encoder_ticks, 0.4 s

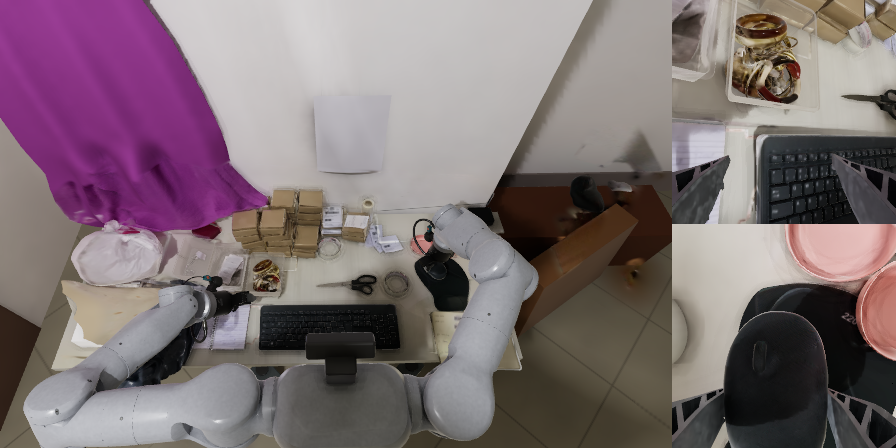R joints 8 -57 -61 -58 98 44 27, 491 -325 62, 0 0 -100, 50 -87 0, 53. L joints 15 3 16 -114 -115 31 3, 347 270 125, 39 -46 -80, -1 -87 49, 67. Camera -134 13 1246, 56 -1 -83, -2 -100 0
2140,1395,1354,1385,3167,2553,2359,53,2219,2085,2232,755,735,2402,2087,67

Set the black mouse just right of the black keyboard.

2165,1421,1361,1318,3219,2563,2275,38,2219,2085,2232,755,735,2402,2087,68
